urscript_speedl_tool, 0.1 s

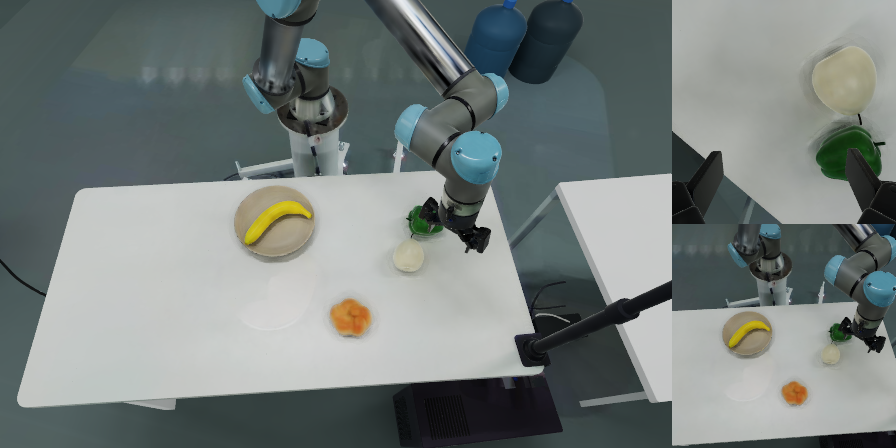R 267 790 394, 12 99 -3, -77 11 63, 88. Camera 957, 1 88 48, 100 -2 0

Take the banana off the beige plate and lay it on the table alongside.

speedl(in_tool([0.026, 0.072, -0.009, 0.00, 0.00, 0.00]), a=5)
rq_move(52)
